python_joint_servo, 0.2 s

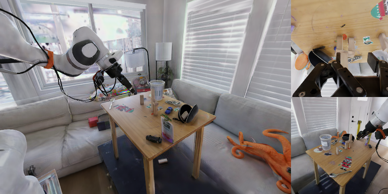R joints -11 -29 22 -139 -14 140 41, 516 58 180, 52 -23 -82, 36 93 -4, 58. Camera 124 -454 402, 64 66 -39, 71 -71 -2
arm.servo_j([-0.192, -0.513, 0.377, -2.431, -0.241, 2.441, 0.714])
arm.gripper.move(0.058)

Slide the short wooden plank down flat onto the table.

arm.servo_j([-0.294, -0.471, 0.475, -2.421, -0.354, 2.534, 0.879])
